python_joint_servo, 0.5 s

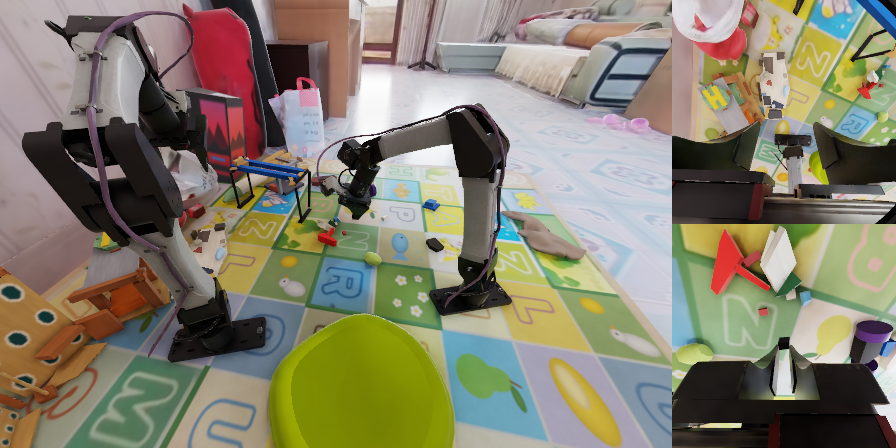R joints 35 108 80 -44 -9 -49, 327 -81 63, 16 30 -94, 99 -10 13, 15. L joints 11 85 110 -88 4 9, 270 356 300, 45 2 -89, 3 -100 -1, 87. Camera -300 100 550, 76 -14 -63, -17 -98 0
right.servo_j([0.611, 1.890, 1.403, -0.775, -0.160, -0.855])
right.gripper.move(0.015)
left.servo_j([0.199, 1.488, 1.919, -1.537, 0.073, 0.153])
left.gripper.move(0.087)

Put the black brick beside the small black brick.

right.servo_j([0.338, 1.427, 0.979, -0.984, -0.237, -1.162])
right.gripper.move(0.010)
